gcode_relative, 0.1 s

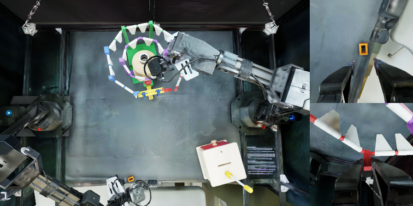R 184 -127 229, 10 -25 -96, 93 37 0, 12. L -298 116 62, 10 -24 -97, -94 -34 -1, 31. Camera -20 6 857, 9 -2 -100, -1 -100 2

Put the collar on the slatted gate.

T1 G91 G1 X-0.4 Y1.8 Z0.0 A0.0 B0.0 C-1.0 S0.0
T2 G91 G1 X0.0 Y0.0 Z0.0 A0.0 B0.0 C0.0 S32.3
